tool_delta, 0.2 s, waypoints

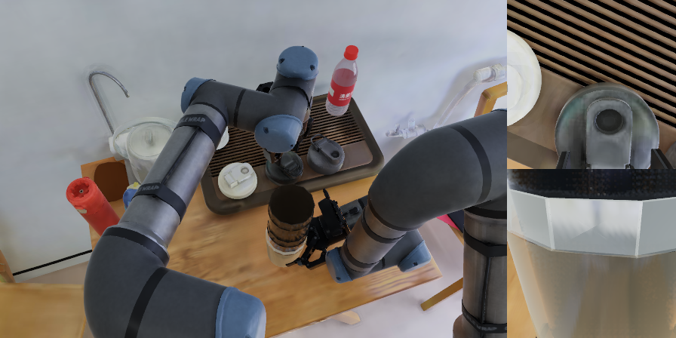R 68 980 335, -89 34 -29, -31 0 95, 78. L 79 872 539, 0 100 -1, 75 1 66, 59. Camera 1007, 0 87 50, 100 0 0

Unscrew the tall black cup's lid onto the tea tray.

R500500500500500500460 L500500494499500500499
